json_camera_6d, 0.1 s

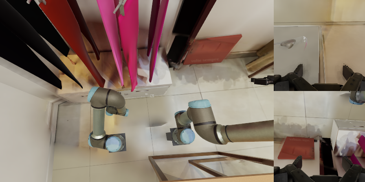R 660 -67 721, -4 -17 98, -99 14 -2, 88. L -253 23 1535, -4 -22 98, -100 7 -2, 88. Camera 1764, 0 -32 -95
{"right": {"position": [0.660, -0.067, 0.721], "rotation": [0.130, 0.976, 0.177, -0.991, 0.135, -0.021], "gripper": 0.088}, "left": {"position": [-0.253, 0.023, 1.535], "rotation": [0.062, 0.973, 0.221, -0.997, 0.069, -0.022], "gripper": 0.088}}

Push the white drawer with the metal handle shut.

{"right": {"position": [0.660, -0.067, 0.721], "rotation": [0.130, 0.976, 0.177, -0.991, 0.136, -0.021], "gripper": 0.088}, "left": {"position": [-0.253, 0.019, 1.536], "rotation": [0.064, 0.972, 0.225, -0.997, 0.071, -0.021], "gripper": 0.088}}
